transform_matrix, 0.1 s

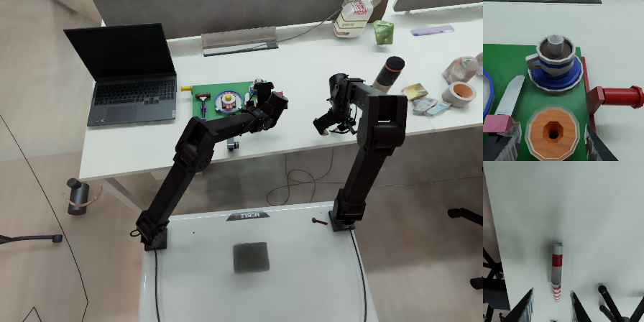R 358 -399 39, 6 -33 -94, 97 25 -3, 31. L 476 -101 65, 85 -3 -53, -2 -100 3, 56. Camera -198 31 886, 46 -3 -89, -10 -100 -2
right matrix: -0.249 0.967 0.058 0.358 0.909 0.254 -0.331 -0.399 -0.335 -0.030 -0.942 0.039; gripper: 0.031
left matrix: 0.528 -0.016 0.849 0.476 0.015 -0.999 -0.028 -0.101 0.849 0.028 -0.527 0.065; gripper: 0.056

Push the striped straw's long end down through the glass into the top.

right matrix: -0.243 0.967 0.073 0.361 0.915 0.254 -0.314 -0.400 -0.323 -0.009 -0.946 0.026
left matrix: 0.526 -0.046 0.849 0.462 -0.044 -0.999 -0.026 -0.096 0.849 -0.024 -0.528 0.099; gripper: 0.058
